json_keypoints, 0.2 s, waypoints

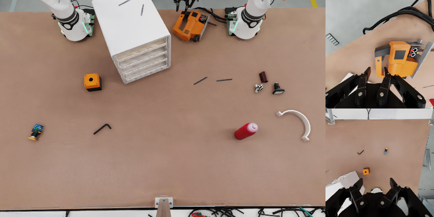R 528 -564 512, -8 1 -100, 0 -100 -1, 89. L -94 129 95, 33 -15 -93, 42 91 0, 47. Camera 868 15 1010, -34 -1 -94, 1 100 -1
{"right": {"points": [537.7, -565.8, 631.2, 527.8, -509.4, 512.4, 528.1, -618.8, 510.8]}, "left": {"points": [-133.6, 147.7, 206.6, -79.4, 160.1, 95.0, -107.7, 98.8, 94.9]}}

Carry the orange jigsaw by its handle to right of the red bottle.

{"left": {"points": [-129.4, 146.9, 196.9, -75.0, 159.5, 85.4, -103.4, 98.0, 85.2]}}
